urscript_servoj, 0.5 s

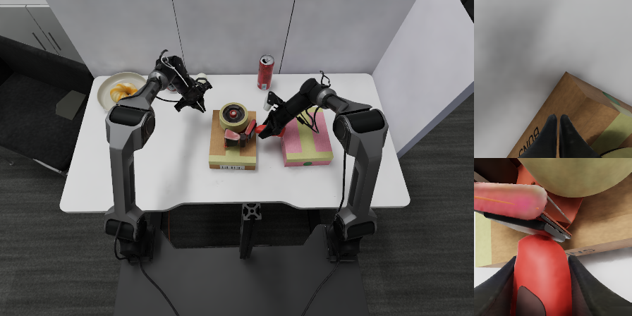R joints 14 119 -80 46 66 -84, 344 -83 99, -19 64 -74, 91 -18 -38, 33. L joints -15 127 -105 -19 67 -36, 443 132 98, 1 -33 -94, 51 -81 29, 0. Camera -187 14 934, 46 -1 -89, 0 -100 1
servoj([0.2393, 2.0798, -1.3929, 0.8116, 1.1496, -1.4594]) # right
rq_move(170) # right
servoj([-0.2704, 2.2128, -1.8350, -0.3383, 1.1720, -0.6363]) # left
rq_move(255) # left

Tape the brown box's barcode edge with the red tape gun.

servoj([0.2355, 2.1094, -1.3743, 0.8283, 1.1230, -1.4987]) # right
rq_move(255) # right
